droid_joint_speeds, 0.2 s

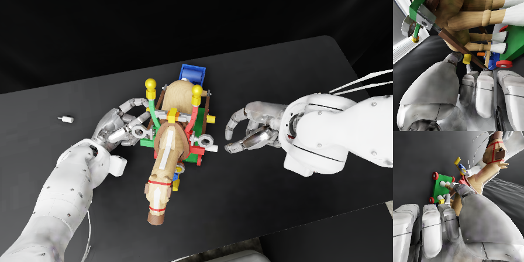R joints 130 -36 -56 112 -10 -18 -21, 410 -67 192, -21 63 -75, -80 33 50, 23, tips -39 -85 193, -36 -113 193, -18 -80 94, 2 -81 88, 23 -81 82. L joints 62 -20 -2 26 -16 32 33, 559 103 120, 3 -98 21, 85 -9 -52, 27, tips -40 82 194, -39 116 194, -17 77 97, 3 78 91, 24 78 85. Camera 265 36 727, 33 -7 -94, -21 -98 0

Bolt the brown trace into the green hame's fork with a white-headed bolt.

[0.00, 0.00, 0.00, 0.00, 0.00, 0.00, 0.00, 0.74, 0.000, 0.000, 0.000, 0.000, 0.000, 0.000, 0.000, 0.000, 0.000, 0.000, 0.000, 0.000, 0.000, 0.000, 0.000, 0.09, -0.02, 0.02, -0.21, 0.01, 0.26, -0.03, 0.70, 0.000, 0.000, 0.000, 0.000, 0.000, 0.000, 0.000, 0.000, 0.000, 0.000, 0.000, 0.000, 0.000, 0.000, 0.000]
